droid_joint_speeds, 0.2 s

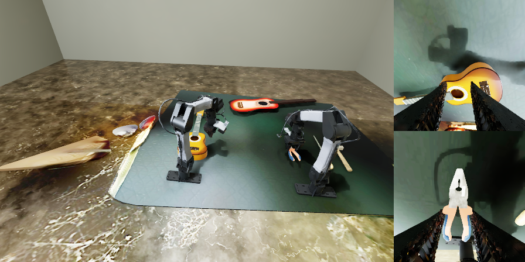R joints 18 93 66 -66 1 8, 252 -279 73, -5 -3 -100, 16 -99 2, 50. L joints -28 86 76 -71 0 81, 254 224 148, 12 -7 -99, -93 34 -13, 44. Camera -812 170 914, 81 11 -57, 14 -99 0

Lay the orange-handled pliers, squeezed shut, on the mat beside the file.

[-0.34, -0.04, -0.05, 0.00, -0.01, -0.27, 0.91, 0.00, 0.00, 0.00, 0.00, 0.00, 0.00, 0.53]
